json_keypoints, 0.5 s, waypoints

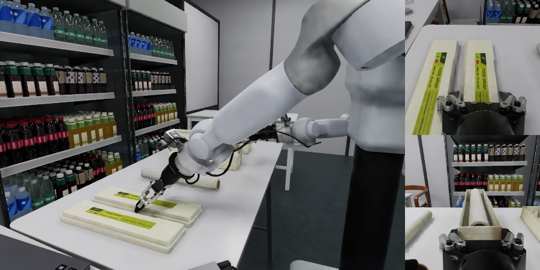R 487 -77 115, 97 1 -26, 1 -100 0, 79. L 628 357 16, 66 -5 -75, -5 -100 3, 86. Camera 250 886 353, 35 -91 -21, -93 -36 -1
{"right": {"points": [371.0, -78.9, 146.6, 486.1, -27.5, 115.4, 487.6, -126.9, 115.4]}, "left": {"points": [549.1, 363.3, 106.0, 625.9, 304.0, 17.7, 630.9, 410.0, 14.6]}}

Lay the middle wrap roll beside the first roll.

{"right": {"points": [370.9, -79.0, 146.4, 486.3, -47.9, 115.4, 487.2, -106.5, 115.4]}, "left": {"points": [548.8, 360.2, 129.7, 625.0, 300.3, 41.2, 630.1, 406.7, 37.7]}}
